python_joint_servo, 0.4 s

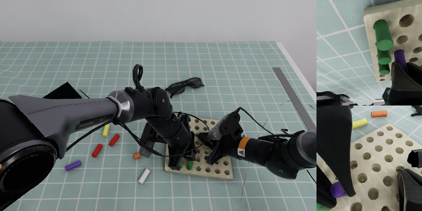R joints 16 109 -28 -37 -46 10, 331 -113 25, 58 60 -55, 72 -70 -1, 0. L joints -46 116 -79 -36 45 -92, 267 -68 47, -10 -49 -87, 96 -27 4, 12. Camera 25 32 554, 63 -2 -78, -2 -100 2
right.servo_j([0.273, 1.896, -0.489, -0.641, -0.809, 0.173])
right.gripper.move(0.000)
left.servo_j([-0.799, 2.031, -1.376, -0.620, 0.790, -1.614])
left.gripper.move(0.012)

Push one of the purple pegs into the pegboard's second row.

right.servo_j([0.275, 1.893, -0.494, -0.654, -0.777, 0.188])
left.servo_j([-0.744, 2.049, -1.315, -0.804, 0.777, -1.427])
left.gripper.move(0.000)
